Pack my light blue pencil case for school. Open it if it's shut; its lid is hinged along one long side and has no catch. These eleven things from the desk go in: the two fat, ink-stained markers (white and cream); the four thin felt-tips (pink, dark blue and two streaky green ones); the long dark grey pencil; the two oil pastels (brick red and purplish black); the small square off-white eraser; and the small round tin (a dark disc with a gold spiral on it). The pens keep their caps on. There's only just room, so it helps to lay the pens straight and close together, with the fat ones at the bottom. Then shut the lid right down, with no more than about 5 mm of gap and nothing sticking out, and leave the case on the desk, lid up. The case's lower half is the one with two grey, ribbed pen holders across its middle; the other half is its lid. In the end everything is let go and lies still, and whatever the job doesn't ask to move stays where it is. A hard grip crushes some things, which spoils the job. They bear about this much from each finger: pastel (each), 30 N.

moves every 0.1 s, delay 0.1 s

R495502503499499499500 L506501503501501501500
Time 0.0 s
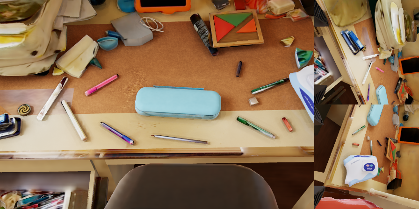C557 R610667319467559574592503538094e602668213 L368668321542557570587497450095e397672226

R490504507499497498500 L512503506501502503500
R472510520497492494493 L533507516503506508494e508502489
R458516530495488491493 L551511524505510511494e512504486
R446518535494484491488 L563516525505512513489
R444520537494484491491 L565516527506512513491
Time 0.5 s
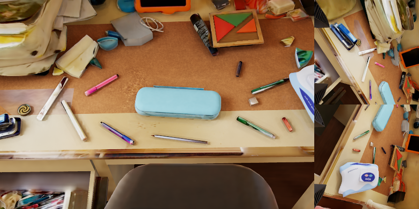C557 R598672329465566566587497549089e610665221 L383672328541558570581511443090e400673224

R442520538494483491489e539481567 L567514529506513513489
R442520538494482492492e533476574 L567514529506513513492
R447520538494482492489 L568515528506514513490
R446521537494482493492 L569515528505514514493
R446520538494482494489 L569516528505514513490
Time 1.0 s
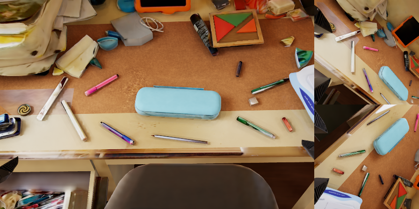C557 R570683349459578547568491573073e625656256 L416679344541561568562537430076e402676226

R445520539494481494492e491476577 L570515527506514512493
R444522542495480494489e480481576 L568515527506514513490
R441523545495479494492e469486576 L569514527505514513492
R438525545494478495489e460490572 L569515527505514513490
R441524543495479496492e454492563 L568514528506514513492
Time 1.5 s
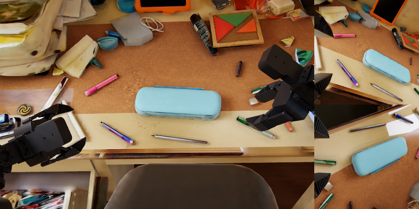C557 R542692369453584525540495592058e618649290 L449687359540564566533557425063e391672246

R450521538496482498490 L567514528506515513490
R456519535496484499493 L566513529506515513493
R472514525497490499494 L564513528505513512490
R487508514499496499500 L562512527505513511493
R497503507 L542508519504509507494
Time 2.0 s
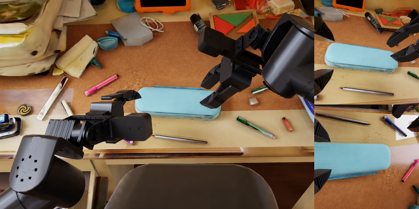C557 R519701385450586506512500599047e597646312 L482694373541566563501569427049e397673278

R498501501 L522505511502504504500
L508502505501502502500
L503500501
hold
hold
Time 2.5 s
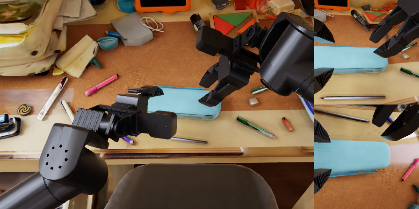C557 R519702386450587506512500599046e596646313 L491696377541567562492570429045e404674286

hold
R498502501
R496505501500499500500
R495507501
R495508501
R494509501
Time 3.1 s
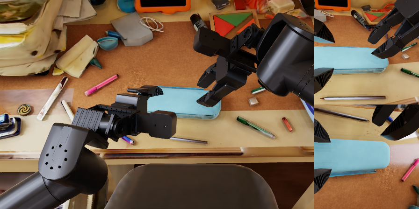C557 R517703386450587506511500599046e594647314 L491696377541567562492570429045e404674286

R494509500
R495508500
R495508500
R497507500
R499506499
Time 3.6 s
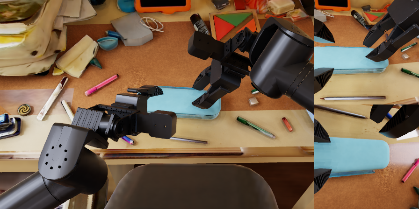C557 R515706387450587505511500599046e592648314 L491696377541567562492570429045e404674286

R500504499
R500502499
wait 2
R499503500
R498504500
R499504499
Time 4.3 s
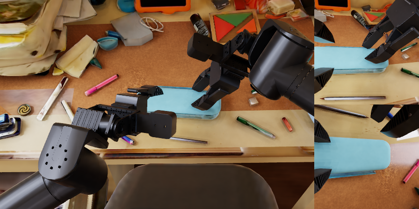C557 R514708387450587505511500599046e592649314 L491696377541567562492570429045e404674286

R500505499
R500504499
R501504499
R501504499
R501504499
R501504499
R501504499
R501504499
R501504499
R501503499499500499522
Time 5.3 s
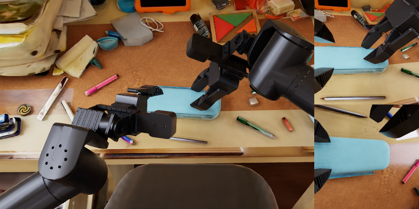C557 R514708387450586506510500599046e591649314 L491696377541567562492570429045e404674286

R501503499499500499522
R498504500500500500534
R494503501500500500524
R493505500500500500514
R494506500500500500505
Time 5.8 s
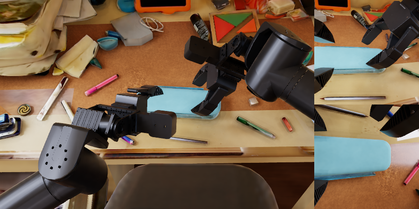C557 R512710387450587505510500599082e590650315 L491696377541567562492570429045e404674286

R496508500
R496508500
R498505500500500500493
R499502500500500500493
R499500501500500500481
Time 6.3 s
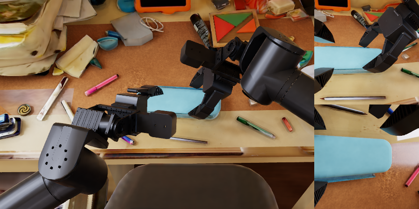C557 R511713387450587505511500599080e588651315 L491696377541567562492570429045e404674286

R499500501500500500484
R499500500500500500489
R500500500500499500493
R500500500500499500493
R500500500500500500493
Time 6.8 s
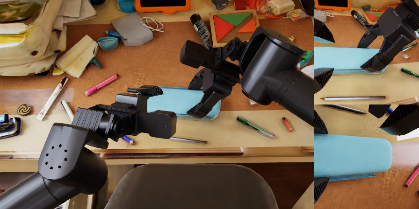C557 R511713387450587505510500599072e588651315 L491696377541567562492570429045e404674286

hold
R500498500498500500490 L500501501
R500497500495500501490
R500494500487500501504 L499502503
R500492501480500502500 L498504506
R501491504478501502490 L497505507
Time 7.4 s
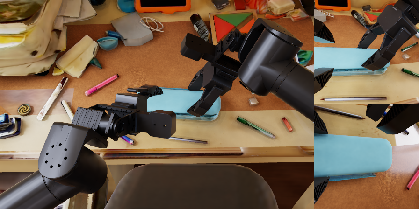C557 R510712386449586492509515598072e583648318 L491697378541567562492570430045e404674286

R503491506479502502490 L497505507500499500500
R503494506486501501504 L498503505
R503497506493501500500 L500502502
R502498504497501500490
R502499502
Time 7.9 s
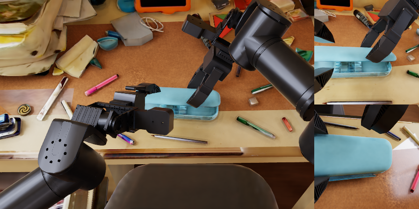C557 R510709387447579470509541591072e565641325 L489699381541567562492571430045e404674286

R501499501500500500504
hold
R500499501500500500490
hold
R500499500500500500504
